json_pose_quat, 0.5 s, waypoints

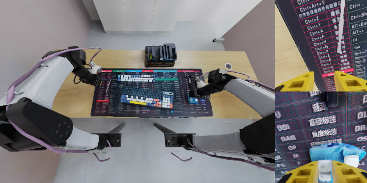R 297 -369 31, -3 2 -100, -13 -99 -1, 16. L 364 318 100, -1 0 -100, -24 -97 0, 26. Camera 168 42 587, 27 -1 -96, 0 -100 1
{"right": {"position": [0.297, -0.369, 0.031], "rotation": [0.007, -0.998, 0.064, 0.017], "gripper": 0.016}, "left": {"position": [0.364, 0.318, 0.100], "rotation": [0.001, -0.993, 0.122, 0.007], "gripper": 0.026}}

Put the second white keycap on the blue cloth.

{"right": {"position": [0.298, -0.373, 0.030], "rotation": [0.002, -0.998, 0.056, 0.009], "gripper": 0.031}}
